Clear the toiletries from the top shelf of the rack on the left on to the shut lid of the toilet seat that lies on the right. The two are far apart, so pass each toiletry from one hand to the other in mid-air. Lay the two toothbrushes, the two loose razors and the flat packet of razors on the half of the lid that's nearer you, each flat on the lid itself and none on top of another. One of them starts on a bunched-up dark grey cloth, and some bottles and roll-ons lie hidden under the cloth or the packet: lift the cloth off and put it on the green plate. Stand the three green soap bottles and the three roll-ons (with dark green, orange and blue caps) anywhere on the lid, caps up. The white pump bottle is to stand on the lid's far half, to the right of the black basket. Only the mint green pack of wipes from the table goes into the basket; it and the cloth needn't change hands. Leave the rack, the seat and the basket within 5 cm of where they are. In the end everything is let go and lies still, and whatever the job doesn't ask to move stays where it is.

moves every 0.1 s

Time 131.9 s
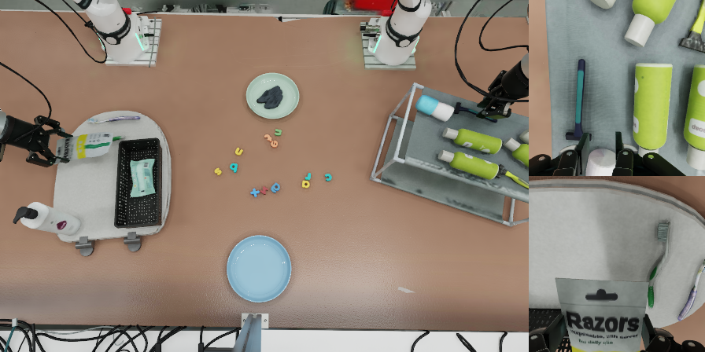C571 R349728352554584503494501600080e352599438 L651692368497600501470500405031e632590480

R478525504501496502490 L522497513499505497500
R485526504501496502490 L519497512499505497500
R486525503501496502490 L517497511499505497500
R486523502500497502490 L515497510499505497500
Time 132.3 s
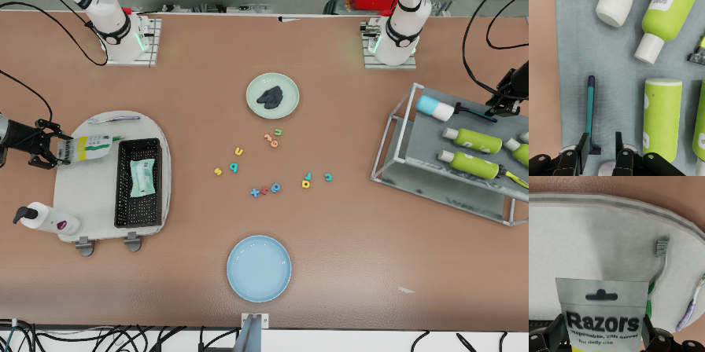C571 R347734353554584505492499600080e351601434 L657693370497600501468500405031e632590480

R486520501500497502490 L512497509499505497500
R487517501 L511497508499505497500
R487516501 L510497507499504496500
R487515501 L510497506499504496500
